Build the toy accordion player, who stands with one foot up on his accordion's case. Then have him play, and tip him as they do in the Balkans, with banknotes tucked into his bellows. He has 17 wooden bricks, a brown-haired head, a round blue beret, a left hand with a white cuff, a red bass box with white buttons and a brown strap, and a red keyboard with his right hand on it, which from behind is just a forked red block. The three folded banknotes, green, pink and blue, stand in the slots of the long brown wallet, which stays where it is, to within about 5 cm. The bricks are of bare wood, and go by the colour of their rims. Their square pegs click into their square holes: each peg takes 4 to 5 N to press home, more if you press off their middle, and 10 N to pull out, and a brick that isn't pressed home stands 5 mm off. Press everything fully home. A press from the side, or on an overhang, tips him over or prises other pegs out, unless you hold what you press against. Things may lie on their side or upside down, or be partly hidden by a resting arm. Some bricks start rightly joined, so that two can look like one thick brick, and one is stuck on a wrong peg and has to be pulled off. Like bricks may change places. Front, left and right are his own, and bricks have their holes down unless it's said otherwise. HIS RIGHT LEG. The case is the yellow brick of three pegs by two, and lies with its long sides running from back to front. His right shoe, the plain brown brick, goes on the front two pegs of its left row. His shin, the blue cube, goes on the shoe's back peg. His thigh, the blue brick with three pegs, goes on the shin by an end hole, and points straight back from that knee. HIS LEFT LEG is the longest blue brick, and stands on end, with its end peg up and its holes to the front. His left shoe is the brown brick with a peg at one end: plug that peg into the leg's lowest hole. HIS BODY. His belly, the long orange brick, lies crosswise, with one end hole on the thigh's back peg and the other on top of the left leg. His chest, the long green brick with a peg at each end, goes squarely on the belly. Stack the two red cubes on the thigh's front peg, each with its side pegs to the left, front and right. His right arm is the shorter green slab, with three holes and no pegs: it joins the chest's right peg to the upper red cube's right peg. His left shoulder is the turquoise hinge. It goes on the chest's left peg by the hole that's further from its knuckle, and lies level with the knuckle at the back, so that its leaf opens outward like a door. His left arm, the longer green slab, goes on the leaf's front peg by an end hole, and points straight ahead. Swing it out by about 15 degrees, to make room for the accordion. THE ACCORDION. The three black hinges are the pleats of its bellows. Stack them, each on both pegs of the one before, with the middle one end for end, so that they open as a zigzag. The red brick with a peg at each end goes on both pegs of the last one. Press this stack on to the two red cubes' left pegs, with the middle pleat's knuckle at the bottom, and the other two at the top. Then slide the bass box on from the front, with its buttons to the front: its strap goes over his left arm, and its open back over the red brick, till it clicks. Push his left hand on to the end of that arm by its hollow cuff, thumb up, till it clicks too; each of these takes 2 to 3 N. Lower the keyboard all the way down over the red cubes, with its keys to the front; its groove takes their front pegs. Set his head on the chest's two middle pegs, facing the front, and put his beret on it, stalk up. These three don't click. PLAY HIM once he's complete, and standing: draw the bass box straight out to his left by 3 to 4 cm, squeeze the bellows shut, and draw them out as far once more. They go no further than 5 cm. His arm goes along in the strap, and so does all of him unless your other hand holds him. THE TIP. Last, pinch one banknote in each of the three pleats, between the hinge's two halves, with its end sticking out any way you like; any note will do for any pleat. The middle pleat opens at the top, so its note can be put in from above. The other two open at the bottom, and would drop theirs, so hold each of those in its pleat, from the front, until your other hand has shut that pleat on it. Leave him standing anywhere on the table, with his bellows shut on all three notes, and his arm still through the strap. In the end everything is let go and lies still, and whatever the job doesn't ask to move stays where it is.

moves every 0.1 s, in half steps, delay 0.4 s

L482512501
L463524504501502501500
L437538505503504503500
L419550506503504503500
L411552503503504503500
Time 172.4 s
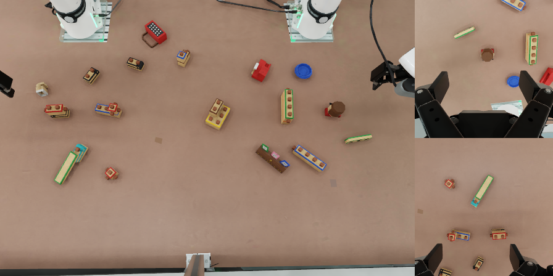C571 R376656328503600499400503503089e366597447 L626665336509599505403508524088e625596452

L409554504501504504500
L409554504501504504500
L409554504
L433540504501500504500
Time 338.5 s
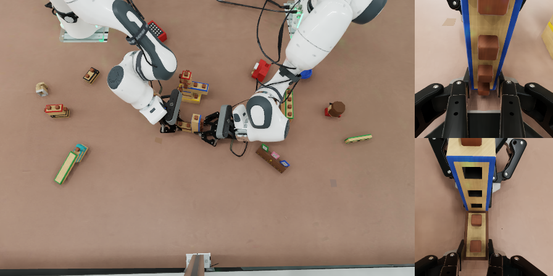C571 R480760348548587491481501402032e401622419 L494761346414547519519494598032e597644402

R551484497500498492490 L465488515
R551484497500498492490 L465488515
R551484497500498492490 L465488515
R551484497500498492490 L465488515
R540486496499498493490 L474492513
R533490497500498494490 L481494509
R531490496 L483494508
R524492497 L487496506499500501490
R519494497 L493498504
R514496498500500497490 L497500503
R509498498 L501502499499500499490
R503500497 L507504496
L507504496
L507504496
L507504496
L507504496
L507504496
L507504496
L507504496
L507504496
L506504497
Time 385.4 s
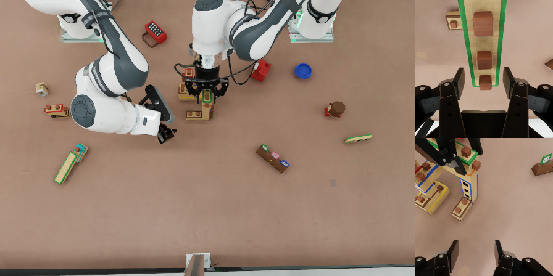C571 R475718333543587525550500413052e393620417 L504720355500596472600499496052e596610435

L500506503
L500506503
L501484510
L501462516
L500434524504496499500
L504412534506492500500
L508404539508490500500
L515400543515478502500
L519402542525468504500
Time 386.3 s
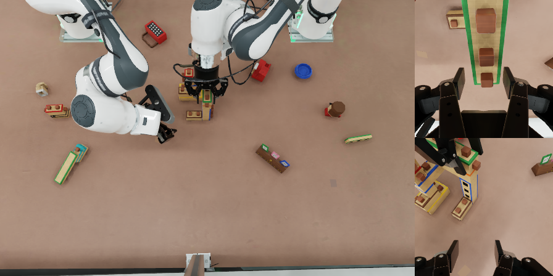C571 R475718333543587525550500413052e393620417 L503718355500596472600499497052e596609435

L519412539529460506514
L517422533529454506514
L516436529531450504513
L514446528532450506500
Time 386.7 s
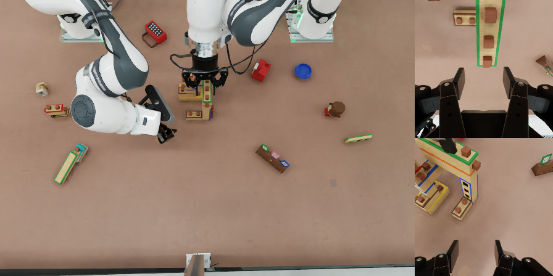C571 R475718333543587525550500413052e393620417 L504704358503597477600499506052e598607439

L510456523532450506500
L505464520534450504500
L503472519534448504500
L499478517534448504500
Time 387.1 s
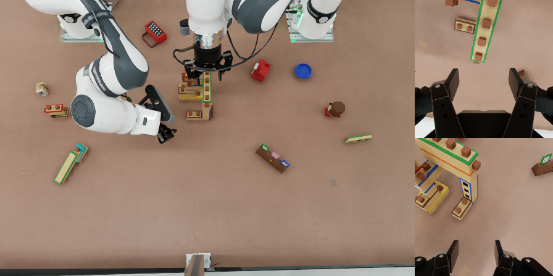C571 R475718333543587525550500413052e393620417 L507693362506599491596497529066e599606439

L496482517534448502500
L498484515534450502500
L496484517534450502500
L496486517534450502500
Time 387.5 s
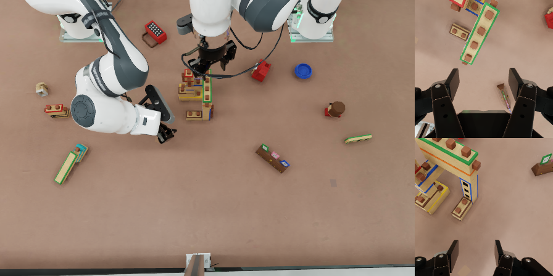C571 R475718333543587525550500413052e393620417 L509688364506600506586492551066e598608437

L499486517534448502500
L499488517535448500500
L499490517534450499500
L499490517534450499500
